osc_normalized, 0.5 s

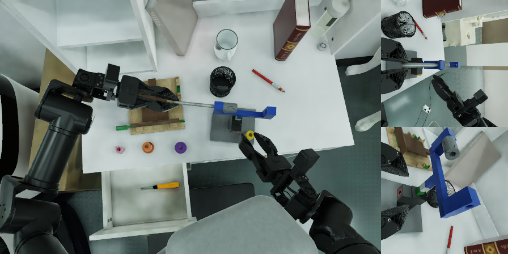R 331 -159 148, 82 29 -49, 5 -89 -45, 52. L 438 62 230, -20 -92 -34, -98 21 0, 9. Camera 201 41 1003, 20 -2 -98, -10 -99 0

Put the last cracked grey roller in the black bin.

[0.062, 0.077, 0.166, 0.475, 0.185, -0.217, -0.14, 0.000, 0.000, 0.000, 0.000, 0.000, 0.000, 1.00]
